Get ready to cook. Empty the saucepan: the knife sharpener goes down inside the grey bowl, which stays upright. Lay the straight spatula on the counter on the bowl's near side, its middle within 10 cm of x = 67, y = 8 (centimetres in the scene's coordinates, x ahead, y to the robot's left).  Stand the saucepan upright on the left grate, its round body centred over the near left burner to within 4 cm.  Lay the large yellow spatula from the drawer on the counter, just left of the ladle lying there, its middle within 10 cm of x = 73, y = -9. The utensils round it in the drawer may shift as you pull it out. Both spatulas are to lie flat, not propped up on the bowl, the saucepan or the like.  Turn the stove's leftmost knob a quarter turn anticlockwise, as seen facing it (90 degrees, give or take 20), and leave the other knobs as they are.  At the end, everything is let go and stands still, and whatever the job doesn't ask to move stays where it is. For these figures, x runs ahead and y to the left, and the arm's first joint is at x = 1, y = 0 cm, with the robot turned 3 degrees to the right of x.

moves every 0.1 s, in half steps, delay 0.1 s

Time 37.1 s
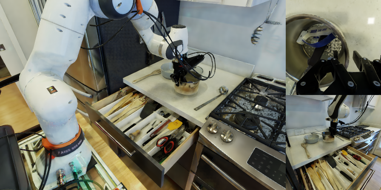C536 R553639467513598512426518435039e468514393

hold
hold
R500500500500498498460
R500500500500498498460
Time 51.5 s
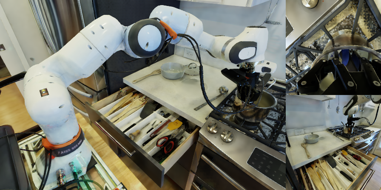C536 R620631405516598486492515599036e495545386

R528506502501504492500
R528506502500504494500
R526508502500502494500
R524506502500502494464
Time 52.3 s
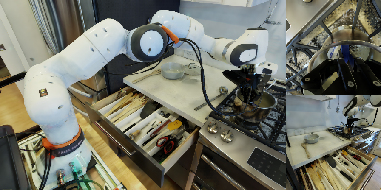C536 R623633405518597487494515599018e496548386

R500496498500500500482
R496496498500500502482
R494496498
R494496498
R494496498
R494496498
R496478506500500500490
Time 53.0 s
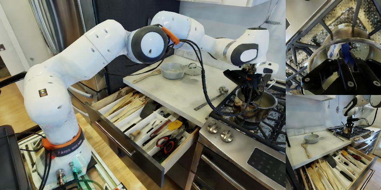C536 R624632405519597487495514599017e496549385

R497460516
R496430528500500496490
R495408536500500494490
R489388541500496494490
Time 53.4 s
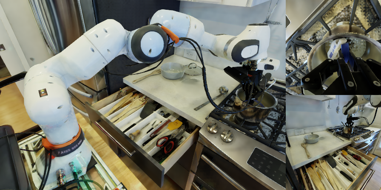C536 R625625408521597488495513599017e496547386

R483378545500492494490
R477376542500484496490
R471380540500480498490
R470408530498478502490
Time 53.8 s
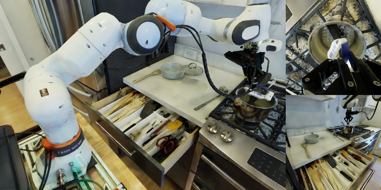C536 R624607415525596491490512599017e493541386

R470434520498480502490
R477468510498486502490
R482490503498490502490
R482504501496494504490
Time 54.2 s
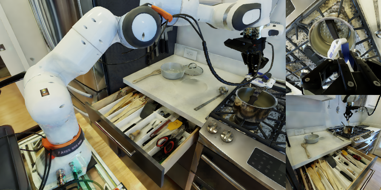C536 R623597418527596493484512598017e491536386

R482508499496494504490
R484506501498496504490
R486506501
R486504501
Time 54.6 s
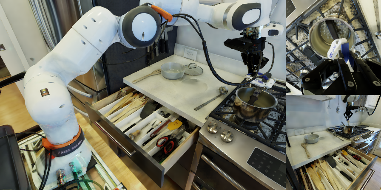C536 R622598418526596492483513598017e491536386

R488502499
R490500497
R494498498
hold
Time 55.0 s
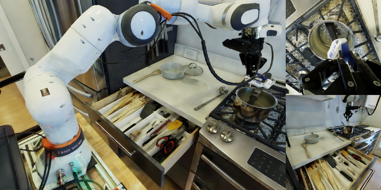C536 R620598418525597492482513597017e490535387

hold
R504502500
R506502500
R506502500
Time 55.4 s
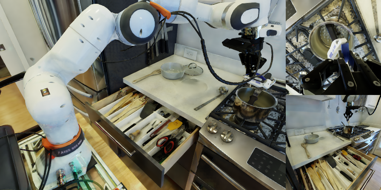C536 R620598417524597492482513598017e490534386

R506500502
R506500502
R506502500
R506502500
R504502500
R504502500
R504502500
R504502500
R504502500
R504502500
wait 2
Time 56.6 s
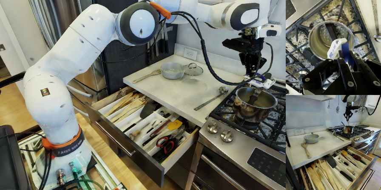C536 R620598418525597492482513597017e490534387

hold
hold
hold
hold
hold
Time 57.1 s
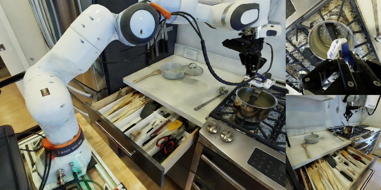C536 R621598418525596492482513597017e490534387

hold
hold
hold
hold
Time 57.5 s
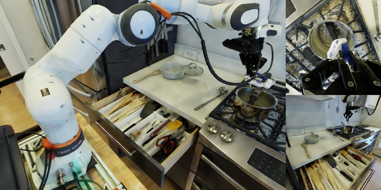C536 R621598418525596492482513597017e489534387

hold
R483502519502498500490
R469504538502494498490
R438510582506488498490
R403516615510482499490
R373516641512480499490
R352514651512478499490
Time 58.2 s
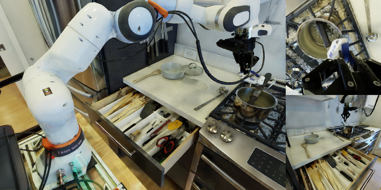C536 R616601433529596497475511596017e485530391

R340514650514476499490
R336514646514476499490
R337516638514476499490
R339516634512476499490
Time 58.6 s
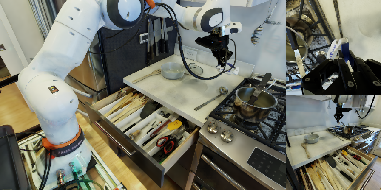C536 R597603459531595507463505593017e475522397

R341518634512476499490
R345516635512476499490
R349518635512478497490
R353518635512478497490
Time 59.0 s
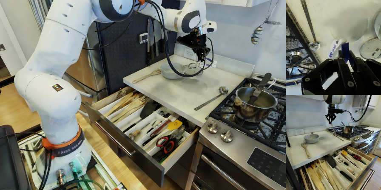C536 R578606483531593517452500588017e467519401

R357530634512478497490
R360540632512480497490
R370558627510482497490
R378576625508484497490
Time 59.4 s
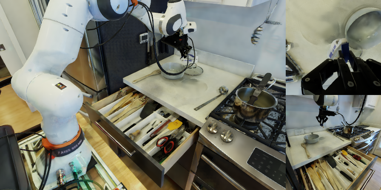C536 R558611506530592527442495582017e462520406

R397596617506488496490
R413608610506490496490
R449614586504494496490
R479616567504496496490
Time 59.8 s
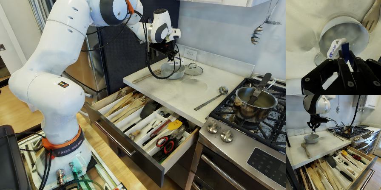C536 R544626522529591531438493578017e460527413

R501602544
R512588533
R510562527
R508542523
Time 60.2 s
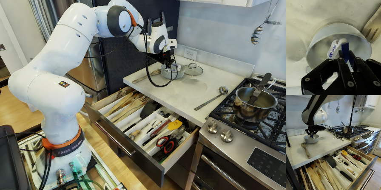C536 R544642526529591531437494577017e462538419

R503520518
R499506514
R495498512
R493496510
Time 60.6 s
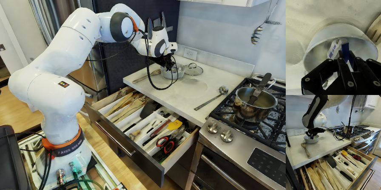C536 R546645527530590531437494577017e463542420

R491498507502500500519
R492500505502500502519
R494500502500500500519
R496500500500500500512
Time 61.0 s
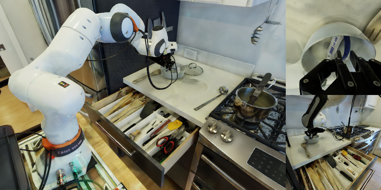C536 R545644528530590532437493577034e463542420

hold
hold
R498502496
R498502496
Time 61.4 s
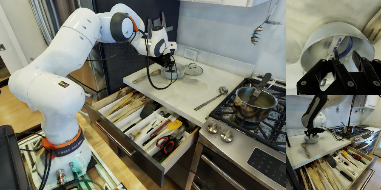C536 R545644528530590532437494577036e463542420

R498502496
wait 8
R496474496500498502500
R493452491498496504500
R485404481495492508500
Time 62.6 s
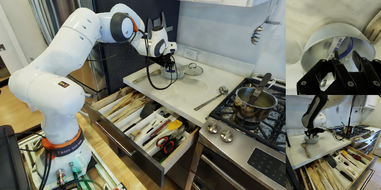C536 R545643528530590533437493577036e463540419

R476366468491488511500
R491348431489486513500
R506346398489484513500
R539388361491488511500
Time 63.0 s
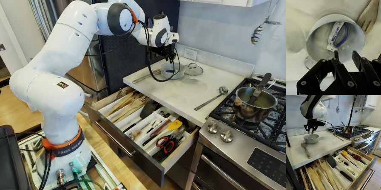C536 R546623524526591532434492575036e463530413

R563432336493490510500
R575470327495494510500
R579490329495494508500
R579492337497494508500
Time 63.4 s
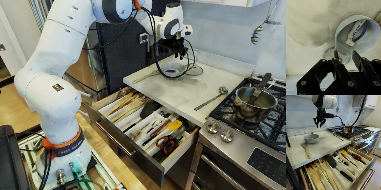C536 R561614499524593529433494574036e467519401

R578488345500494506500
R580482348502496506500
R584480350504496506500
R585478352504496506500
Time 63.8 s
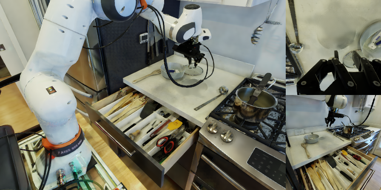C536 R577613475524593528433495574036e472515391

R585478352504494506500
R587478354504494506500
R589478358504494506500
R595478363504494506500
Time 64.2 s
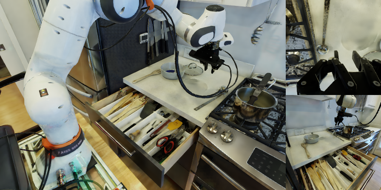C536 R592611449523593528433495574036e477514382

R600476367506494504500
R606480374506494504500
R612488376506494504500
R611500388506494502500
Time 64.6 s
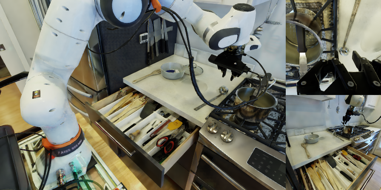C536 R606608424522594527433495574036e482516374

R608510400508494503500
R592518423508494503500
R581522442508494503500
R563518469508494503505
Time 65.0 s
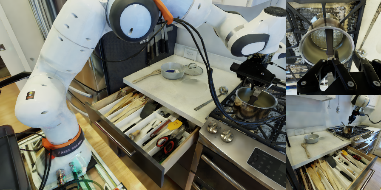C536 R619610406522594526433495574036e489523368

R549512486508494501505
R534504505508494501500
R523498514508494501500
R515496519508494503500
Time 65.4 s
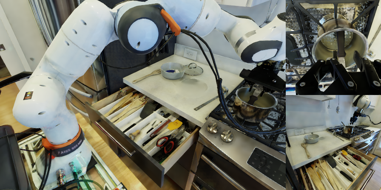C536 R624612402522594527433494574042e493528366

R511494519506494502500
R509496515506494502500
R509496515506494500500
R509498511506494500500
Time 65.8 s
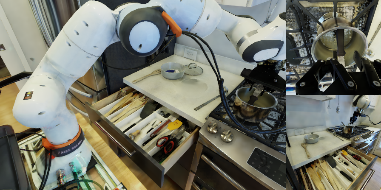C536 R624611403521594528432493573042e494529366

R508498507
R506496502
R504496500
hold
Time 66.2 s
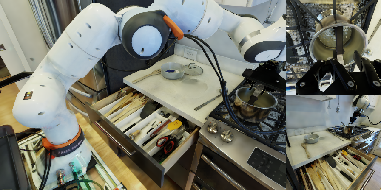C536 R625611404520593531431491572042e495531366

hold
hold
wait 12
R502518504
R507536511
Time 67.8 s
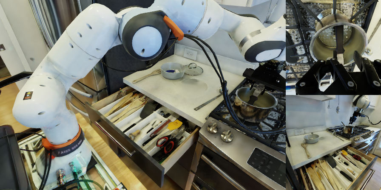C536 R625611404520593531431491572042e495532367

R515562519500500498500
R522584528502500496500
R531592534503498492500
R537594539503498490500
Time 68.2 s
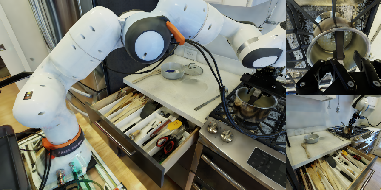C536 R625622406519593531431490572042e497536367

R541580535503498490500
R542566533505500490500
R540546527505500492500
R536530523503500492500
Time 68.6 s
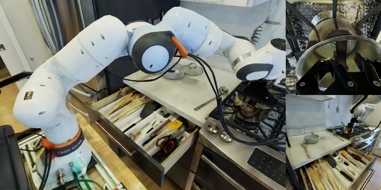C536 R626633409519593531430490571042e500542369

R533514519503500492500
R529504516503500492500
R525498514503500492500
R523496514503500492500
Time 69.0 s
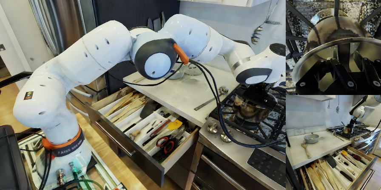C536 R628636410520593532430491571042e501547369

R521498514502500494500
R519500511502500494500
R517502509502500494460
R512502507500500496460
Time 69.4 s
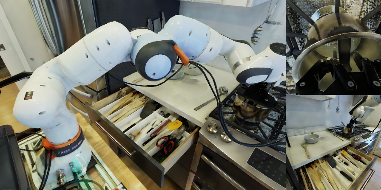C536 R630635411521592533430491571039e501548369

R508502505500500498460
R502500502500500500471
R500500500500500500473
R498500500500500500473
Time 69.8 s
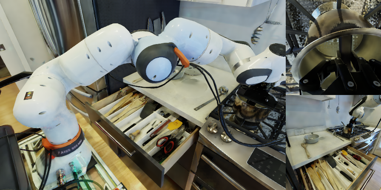C536 R631635412523592533430492571026e502549369

R498500500500500500473
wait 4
R502484504
R506466506498500498490
R513438513
R517414517498500496490
R511390513492496495490
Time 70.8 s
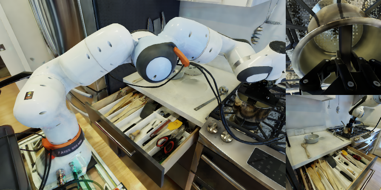C536 R633630414525591534429493570026e501549370

R501376508486494497490
R486376497476488498490
R475380488470486500490
R471406482472488502490
